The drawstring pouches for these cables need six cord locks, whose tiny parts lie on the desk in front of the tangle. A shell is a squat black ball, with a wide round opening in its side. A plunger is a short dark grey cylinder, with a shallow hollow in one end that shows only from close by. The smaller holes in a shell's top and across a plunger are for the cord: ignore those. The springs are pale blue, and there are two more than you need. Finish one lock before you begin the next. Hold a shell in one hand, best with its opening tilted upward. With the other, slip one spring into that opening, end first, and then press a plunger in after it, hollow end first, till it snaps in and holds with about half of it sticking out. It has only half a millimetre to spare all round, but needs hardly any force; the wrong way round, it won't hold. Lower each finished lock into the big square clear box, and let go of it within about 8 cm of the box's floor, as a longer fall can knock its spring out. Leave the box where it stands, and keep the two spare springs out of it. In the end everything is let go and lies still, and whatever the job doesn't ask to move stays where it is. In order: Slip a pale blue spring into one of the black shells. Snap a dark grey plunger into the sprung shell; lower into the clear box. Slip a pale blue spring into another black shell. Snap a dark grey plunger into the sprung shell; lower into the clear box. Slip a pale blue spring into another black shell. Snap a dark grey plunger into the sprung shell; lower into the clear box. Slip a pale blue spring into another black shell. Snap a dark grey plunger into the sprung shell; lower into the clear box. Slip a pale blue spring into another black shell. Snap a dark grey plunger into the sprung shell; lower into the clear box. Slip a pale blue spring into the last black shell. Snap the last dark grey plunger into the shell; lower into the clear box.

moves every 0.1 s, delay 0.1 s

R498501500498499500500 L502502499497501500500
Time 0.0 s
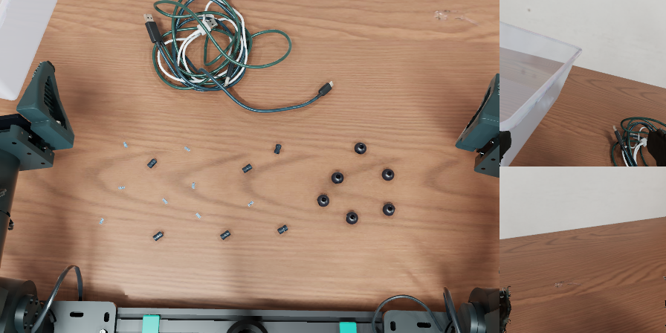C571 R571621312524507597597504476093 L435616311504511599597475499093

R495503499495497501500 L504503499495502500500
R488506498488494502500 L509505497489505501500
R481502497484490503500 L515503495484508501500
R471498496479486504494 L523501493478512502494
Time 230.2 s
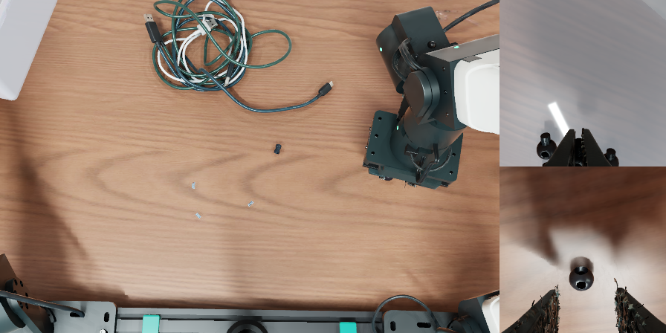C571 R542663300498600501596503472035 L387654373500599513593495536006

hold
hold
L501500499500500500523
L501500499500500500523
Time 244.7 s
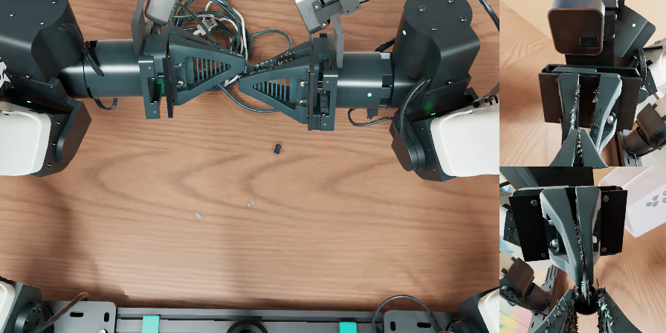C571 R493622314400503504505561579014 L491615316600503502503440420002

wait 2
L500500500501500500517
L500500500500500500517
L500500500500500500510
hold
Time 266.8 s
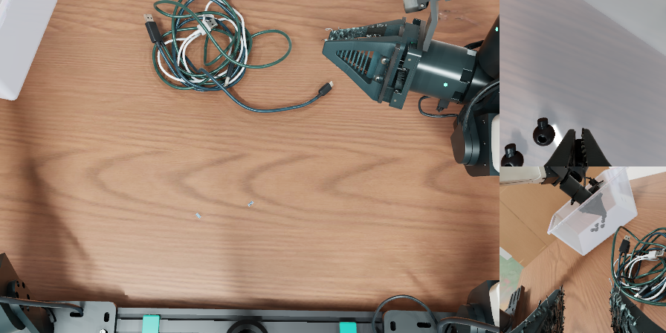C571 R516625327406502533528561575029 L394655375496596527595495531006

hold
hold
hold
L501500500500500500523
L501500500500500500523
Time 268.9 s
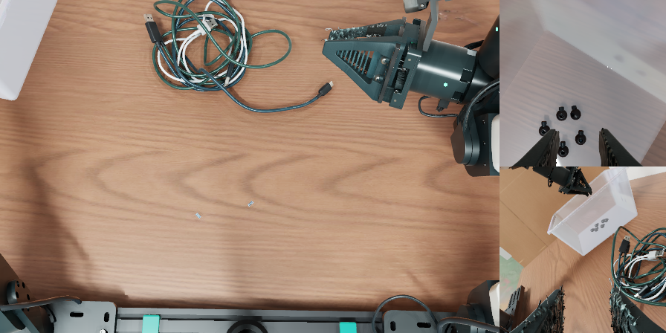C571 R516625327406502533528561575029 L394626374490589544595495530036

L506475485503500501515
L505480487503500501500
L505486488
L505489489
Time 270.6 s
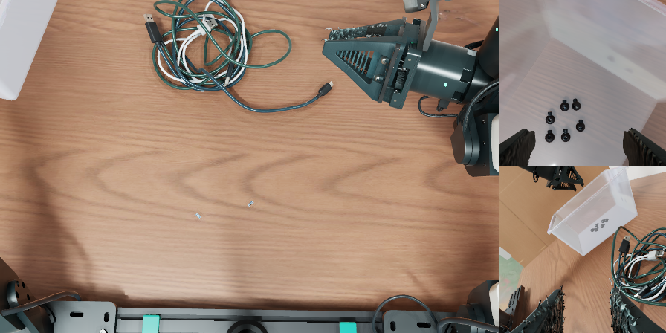C571 R516625327406502533528560575029 L396617369489586549595495530060

hold
hold
hold
hold
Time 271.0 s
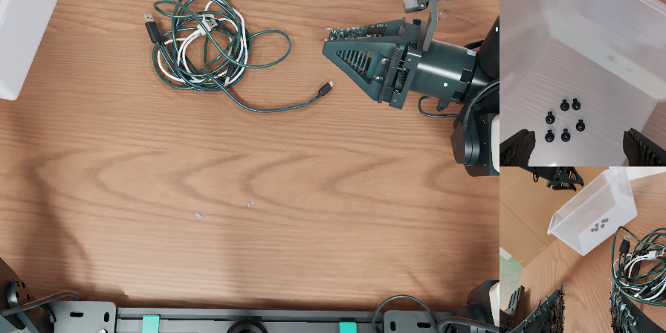C571 R516625327406502533528560575029 L396617369489586549595495530060

hold
hold
hold
hold
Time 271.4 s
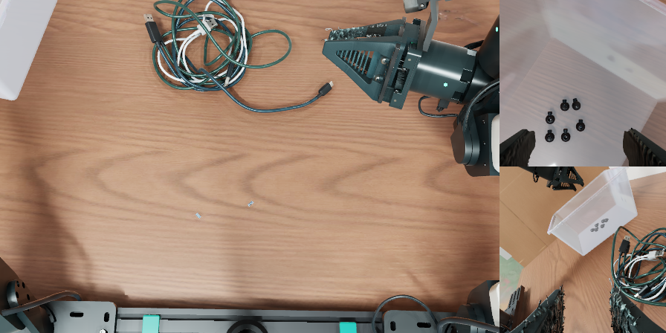C571 R516625327406502533528560575029 L396617369489586549595495530060

done
